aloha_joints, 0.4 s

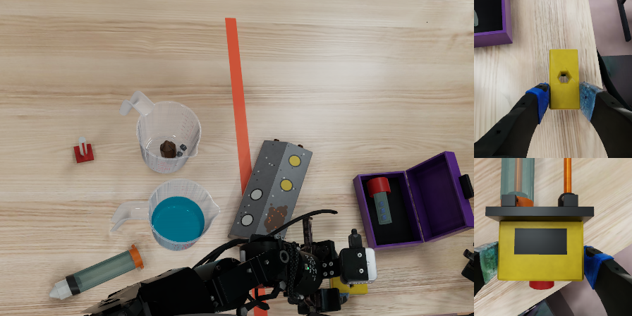R joints -37 27 18 92 45 -15 -28, 152 -370 53, 46 -30 -84, -56 -83 0, 66. L joints -18 -13 73 69 -7 -28 12, 141 -121 33, -5 -75 -66, -100 6 1, 26. Camera 1 202 865, 37 -20 -91, -8 -98 18
[-0.317, -0.224, 1.277, 1.200, -0.127, -0.484, 0.202, 0.28, -0.647, 0.463, 0.323, 1.600, 0.783, -0.255, -0.492, 0.72]

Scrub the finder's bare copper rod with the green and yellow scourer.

[-0.330, -0.188, 1.310, 1.119, -0.086, -0.484, 0.135, 0.00, -0.602, 0.434, 0.285, 1.521, 0.759, -0.247, -0.437, 0.28]
